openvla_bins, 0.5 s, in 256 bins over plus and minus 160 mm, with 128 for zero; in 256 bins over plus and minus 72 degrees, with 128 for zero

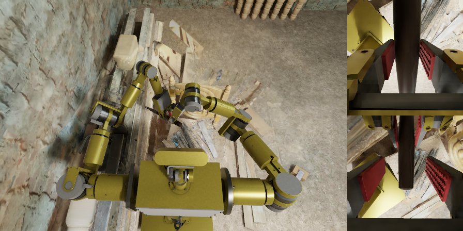R 10 15 1120, -20 37 91, 62 -67 41, 54. L -27 19 1189, 24 66 71, 63 -66 40, 31. Camera 1445, -1 -52 -86

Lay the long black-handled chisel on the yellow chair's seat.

122 137 154 128 128 128 157 128 128 128 128 128 128 31
